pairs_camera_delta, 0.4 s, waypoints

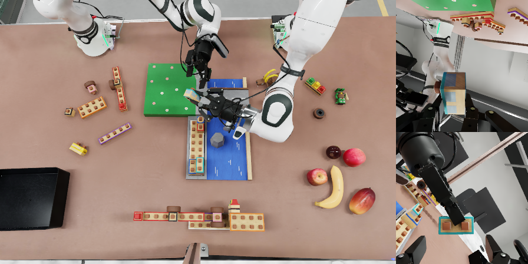R -10 -192 916, -21 93 -30, -54 -36 -76, 84. L -10 -131 887, -90 -39 18, -42 90 -13, 32. Camera 1047, -2 -33 -94

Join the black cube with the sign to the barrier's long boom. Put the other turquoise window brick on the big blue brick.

R: position x=-6 y=+43 z=-13 rotation rx=-0.5 ry=+0.2 rz=+0.5 grip=+1 | L: position x=+1 y=-2 z=+0 rotation rx=+0.2 ry=+0.0 rz=+0.1 grip=-32
